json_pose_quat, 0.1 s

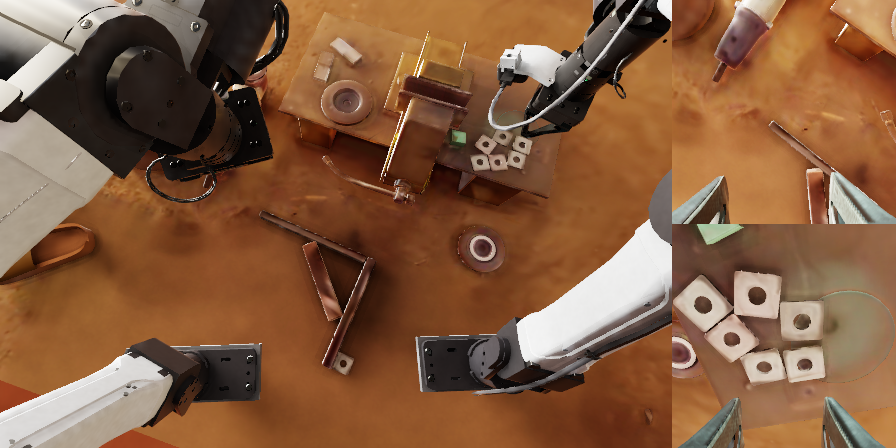R 374 -331 196, 0 0 -100, 83 -56 0, 41. L 281 128 306, 39 11 -92, 25 -97 -1, 50. Camera 82 11 650, 27 -2 -96, -4 -100 1
{"right": {"position": [0.374, -0.331, 0.196], "rotation": [0.000, -0.882, -0.471, 0.001], "gripper": 0.041}, "left": {"position": [0.281, 0.128, 0.306], "rotation": [0.029, -0.971, -0.125, -0.203], "gripper": 0.050}}

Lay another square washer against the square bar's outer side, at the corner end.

{"right": {"position": [0.382, -0.337, 0.190], "rotation": [-0.004, -0.878, -0.479, 0.003], "gripper": 0.040}, "left": {"position": [0.281, 0.127, 0.306]}}
